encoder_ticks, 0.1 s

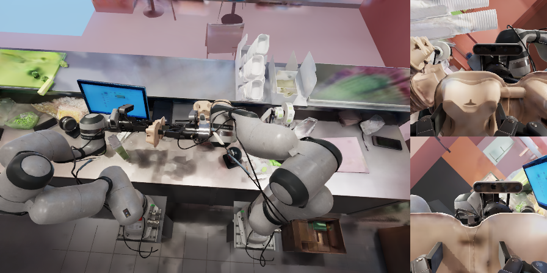R joints 56 -11 -15 -150 123 117 -104, 301 191 388, 1 100 0, 71 0 -71, 72. L joints -53 -36 84 -152 -45 99 88, 341 217 348, 0 -100 0, -71 0 70, 66. Camera -180 -33 1250, 47 2 -88, 6 -100 2
2687,1926,1879,344,3444,3384,863,72,1448,1633,3002,322,1535,3178,3050,66

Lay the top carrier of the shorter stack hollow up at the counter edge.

2687,1925,1879,342,3445,3381,862,70,1449,1634,3000,321,1535,3180,3048,66
